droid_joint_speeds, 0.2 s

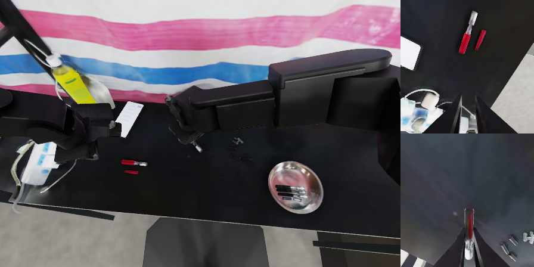R joints -64 6 101 -91 -79 -50 70, 476 48 73, 0 1 -100, 62 -79 -1, 9. L joints 72 -66 -106 111 58 -23 -61, 409 302 121, 0 0 -100, -97 -23 0, 17. Torso joints 60. Base. Camera 219 23 556, 50 0 -87, -1 -100 0

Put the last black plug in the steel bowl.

[-0.06, 0.18, 0.06, -0.28, 0.04, 0.15, 0.01, 1.00, 0.00, 0.00, 0.00, 0.00, 0.00, 0.00, 0.00, 0.83, 0.000, 0.000, 0.000, 0.00]
